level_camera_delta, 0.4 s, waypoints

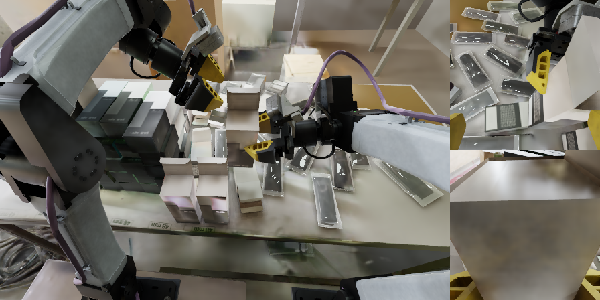R 44 342 307, -97 21 10, 7 -15 99, 48. L -24 256 369, 82 57 -7, -1 -10 -99, 94. Camera 550, -3 78 63, 100 4 0

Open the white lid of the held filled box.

R529519466493518503496 L461475479501480504501
